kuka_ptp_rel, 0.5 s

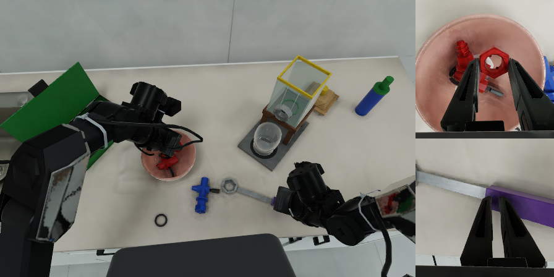R joints 27 99 -23 -21 -5 43, 262 -208 33, 40 20 -90, -27 -91 -32, 4. L joints -30 131 -109 38 -11 6, 423 55 90, 19 -41 -89, -61 -76 22, 28. Camera 98 -2 722, 47 -4 -88, -9 -100 0

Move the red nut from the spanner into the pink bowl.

R: GRIP(4.4)
L: PTP_REL {A1 -0.10, A2 1.03, A3 4.25, A4 -5.25, A5 0.07, A6 -0.02}
L: GRIP(23.4)
